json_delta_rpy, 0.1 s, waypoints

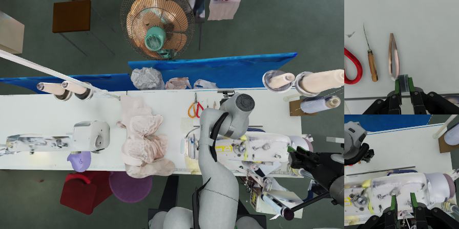R 528 -278 368, 34 1 -94, 0 -100 -1, 28. L 680 -94 48, -6 2 -100, 9 -100 -3, 17. Camera 625 113 912, 6 9 -99, 0 -100 -9

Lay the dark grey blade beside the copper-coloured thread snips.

{"right": {"position": {"x": 1.0, "y": 0.2, "z": 0.4}, "rotation": {"roll": -0.1, "pitch": 0.0, "yaw": 0.0}, "grip": 0.33}, "left": {"position": {"x": 5.0, "y": -25.0, "z": -10.0}, "rotation": {"roll": 0.3, "pitch": -0.1, "yaw": -0.9}, "grip": 0.00}}
